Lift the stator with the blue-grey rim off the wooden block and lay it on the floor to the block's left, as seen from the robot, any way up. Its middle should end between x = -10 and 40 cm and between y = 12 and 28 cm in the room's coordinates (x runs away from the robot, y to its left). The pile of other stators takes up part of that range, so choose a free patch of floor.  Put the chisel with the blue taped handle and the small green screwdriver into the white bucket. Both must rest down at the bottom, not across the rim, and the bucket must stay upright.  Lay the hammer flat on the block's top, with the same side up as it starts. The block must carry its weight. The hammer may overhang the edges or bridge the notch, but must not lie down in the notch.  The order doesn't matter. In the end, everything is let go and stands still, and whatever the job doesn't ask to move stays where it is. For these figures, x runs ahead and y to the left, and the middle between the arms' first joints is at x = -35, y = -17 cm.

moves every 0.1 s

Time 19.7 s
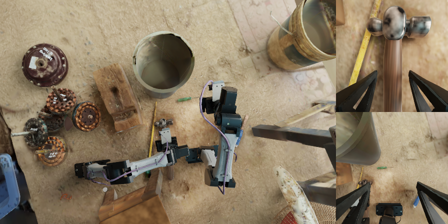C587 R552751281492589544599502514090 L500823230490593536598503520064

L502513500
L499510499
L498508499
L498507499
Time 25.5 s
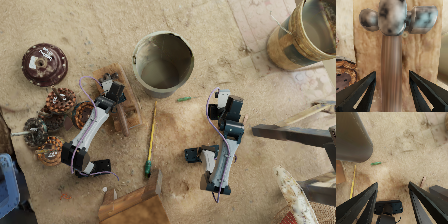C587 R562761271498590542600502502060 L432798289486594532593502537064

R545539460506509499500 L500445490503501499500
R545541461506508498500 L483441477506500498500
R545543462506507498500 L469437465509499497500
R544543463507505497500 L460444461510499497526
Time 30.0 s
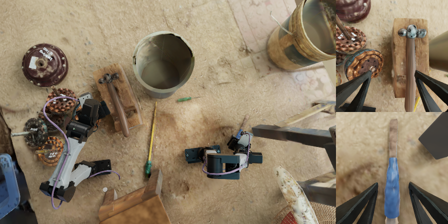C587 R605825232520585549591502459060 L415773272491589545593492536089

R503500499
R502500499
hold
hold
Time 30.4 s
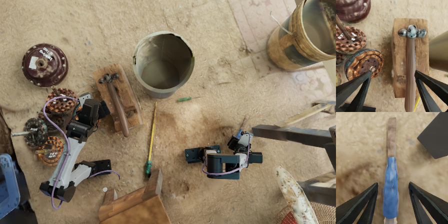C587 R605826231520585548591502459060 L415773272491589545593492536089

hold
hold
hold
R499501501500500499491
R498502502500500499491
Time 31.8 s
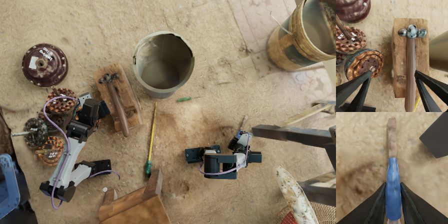C587 R604825231520586547591501459026 L415773272491589545593492536089

R488445513502499500490
R472438524503498502490
R456440531503499507490
R442446536503500511490
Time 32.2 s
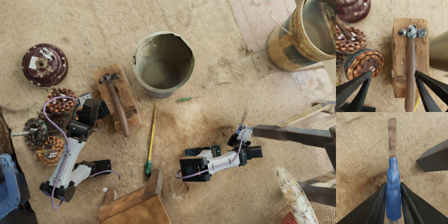C587 R597804241522584550594497465026 L415773272491589545593492536089

R438449536503502513490
R441451534502505513490
R446452533502507512490
R452452533502509510490
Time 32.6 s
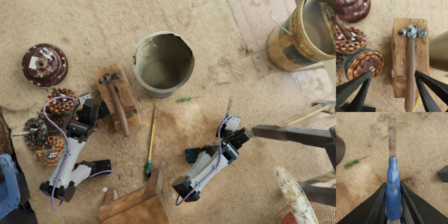C587 R575789254509584554597506476026 L415773272491589545593492536089

R457452533502512508490
R460449536503513507490
R462447540504514506490
R462445544505514505490
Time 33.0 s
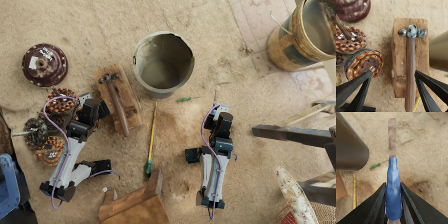C587 R558777264501585553597512479026 L415773272491589545593492536089

R461444547506513505490
R459443549508512505490
R458443550509510505490
R455445550509508505490
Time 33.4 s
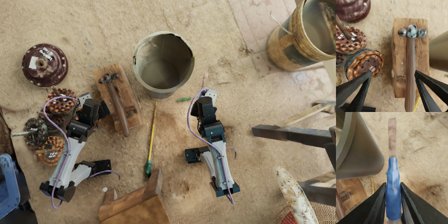C587 R538761280497585553596518477026 L415773272491589545593492536089

R453446551508507505490
R449456553507506506490
R445465554506504506490
R443477554504503506490
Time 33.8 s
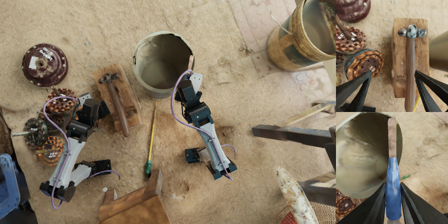C587 R519750296492583554595524478026 L415773272491589545593492536089

R441484555503502506490
R446489551503502506490
R452492545503501506490
R465492534503501505490
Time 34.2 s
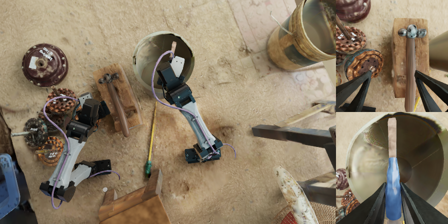C587 R502749309488584553594527478026 L415773272491589545593492536089

R474491526504501505490
R484491518504501503490
R489491513504501503490
R493491511504501502490
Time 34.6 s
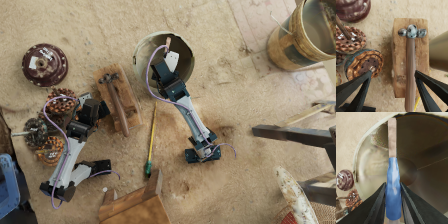C587 R496749315486584553593530478026 L415773272491589545593492536089

R495492509504500502490
R496492509504500502490
R497492509504500502490
R497492510504500502490
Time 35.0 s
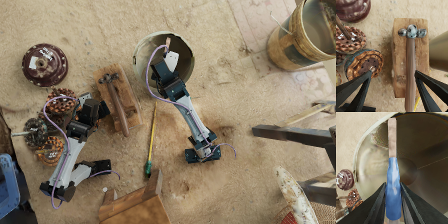C587 R495749314485584552593530478026 L415773272491589545593492536089

R497492510505501502490
R497493509504501501490
R499495507504501501490
R499495507503501501490
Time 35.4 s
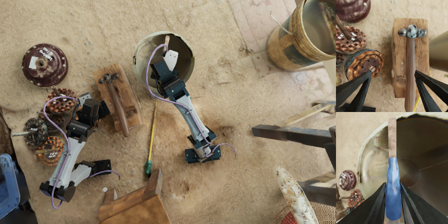C587 R495748316484583554592532479026 L415773272491589545593492536089

R501497504
R501499502
R501499502
R501500501
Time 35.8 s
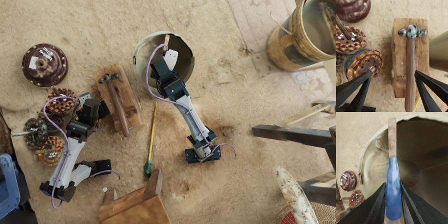C587 R494747317484582555592532479026 L415773272491589545593492536089

R501500501
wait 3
R498511497496497499490
R496521495493494498490
R492539493486489497490
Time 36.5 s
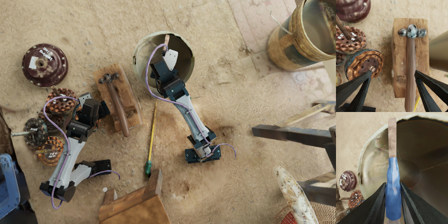C587 R494749317484583554593532479026 L415773272491589545593492536089

R488555490479485496490
R488565489475483495490
R492568487472482494490
R496562485476483494490
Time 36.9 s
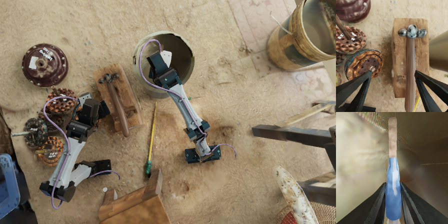C587 R491769315484594531597522485026 L415773272491589545593492536089

R499555486481484496490
R502554486486486495490
R504557487488488494490
R505559489490489492490
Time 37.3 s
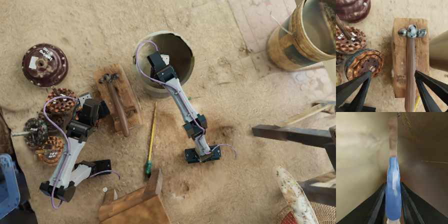C587 R492783313487598518599514492026 L415773272491589545593492536089

R505559491492490491490
R505553493495491490490
R506548495497491490490
R505536496498493491490
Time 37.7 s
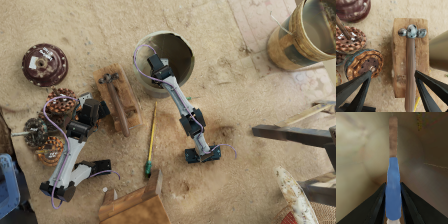C587 R494802312495599511600505499026 L415773272491589545593492536089

R503529495498493492490
R503522496499495493490
R506519496499496494490
R506515497499497495490
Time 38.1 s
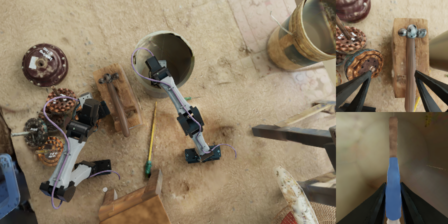C587 R493807311499599511600501503026 L415773272491589545593492536089

R506513497499497495490
R505510497499498496519
R506510497499498496519
R506509497498499497517
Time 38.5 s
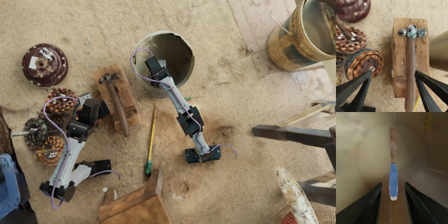C587 R493807314500599515600500504043 L415773272491589545593492536089

R507510491495499497500
R507511488494498496500
R507511487493498496500
R507510487494498496500
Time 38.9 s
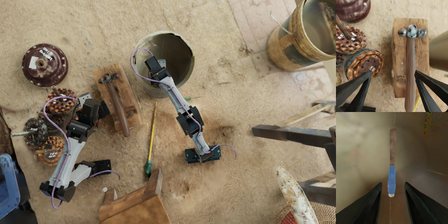C587 R493808314500599515600499505044 L415773272491589545593492536089

R506509489494499497500
R504505492496499498500
R501501496
hold
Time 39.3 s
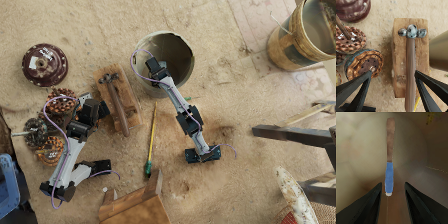C587 R495810311503599511600496506044 L415773272491589545593492536089

hold
hold
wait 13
R502488504501498501500
R504476507501495502500
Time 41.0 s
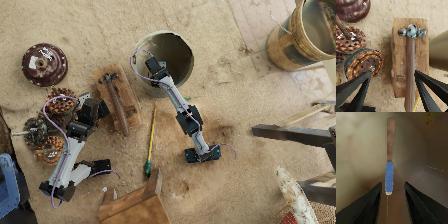C587 R494809311502599511600497507044 L415773272491589545593492536089

R507456511503490503500
R512442512503485504500
R516433509504482503500
R517427504505480502500
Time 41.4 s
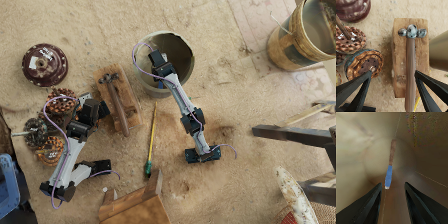C587 R496795317497599516599501516044 L415773272491589545593492536089

R517425495505478501500
R517424490506477501500
R523427482507476501500
R528432475507476501500
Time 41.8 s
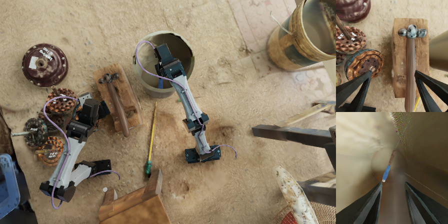C587 R501770319489596524592501538044 L415773272491589545593492536089

R535438466507475501500
R537436463510475504500
R541443457511473505500
R543453454511472505500
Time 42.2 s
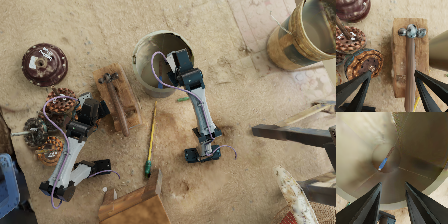C587 R512754310482594528584500555044 L415773272491589545593492536089

R540477456511470505509
R536495460511469505509
R527522468510465505500
R519536477512462507500
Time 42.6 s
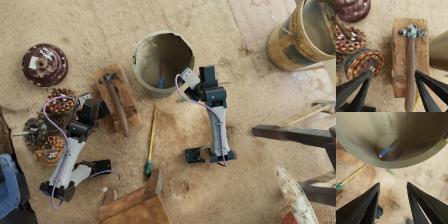C587 R529754292470592525565500576052 L415773272491589545593492536089

R511556485512457508500
R506566490512453509500
R501571496511451510500
R497573500510451510500
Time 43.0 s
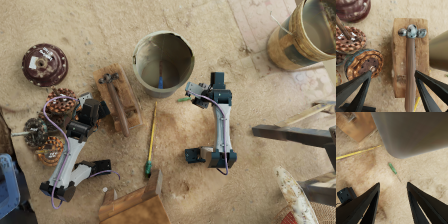C587 R534777286456589511530503595052 L415773272491589545593492536089

R494570505507455509500
R493567505504459508500
R493549504504468507500
R494535501503475506500
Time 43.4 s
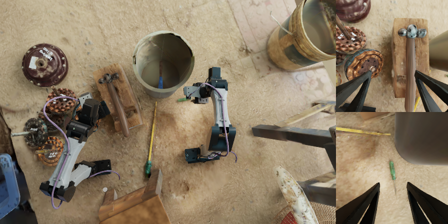C587 R534799289451587494493503600052 L415773272491589545593492536089

R495520497503483505500
R495512496501489504500
R495506495500493504500
R496503494499496504500
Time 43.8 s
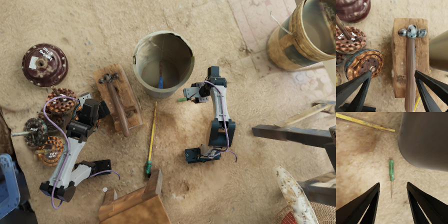C587 R534803289450586491482500598052 L415773272491589545593492536089

R496502494498498503500
R496501494498499503500
R495501493497500503500
R496501493497500503500
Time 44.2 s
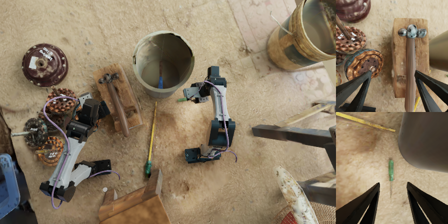C587 R534803290450586491481499598052 L415773272491589545593492536089

R496501493497500503500
R497501493497500502500
R498501494497500501500
R499501496
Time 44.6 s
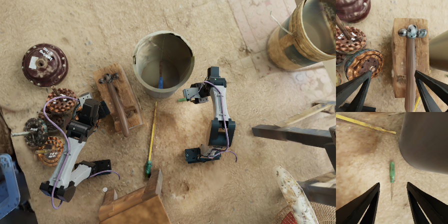C587 R533803289448585490481499598052 L415773272491589545593492536089

R500501497
R500501498
hold
hold
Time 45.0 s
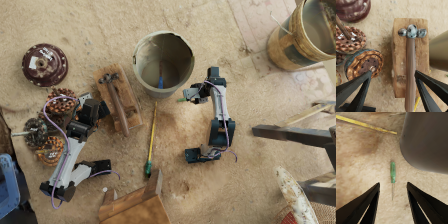C587 R533803288448585489481501598052 L415773272491589545593492536089

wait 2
R501512501
R501524501
R501540503
R502549507
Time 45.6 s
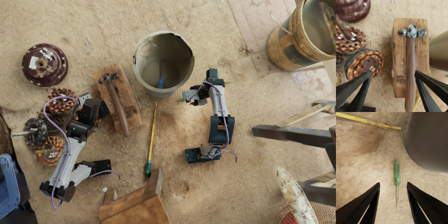C587 R533811285448584485481506598052 L415773272491589545593492536089

R502544511505500500500
R501536513507500500500
R501523515508499500500
R501516514508499500500
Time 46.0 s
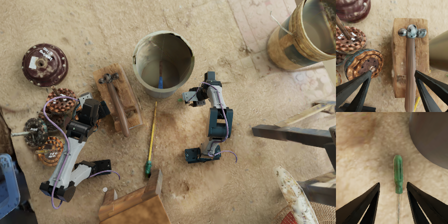C587 R533823285448584485481506598052 L415773272491589545593492536089

R501510512506500500500
R501508509505500500500
R501505508504500500500
R501503507504500500500
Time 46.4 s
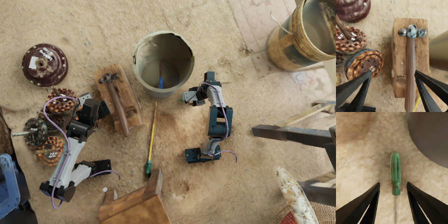C587 R533825287448584487480503598052 L415773272491589545593492536089

R501501506503500500500
R500501505
R501500505
R501500505
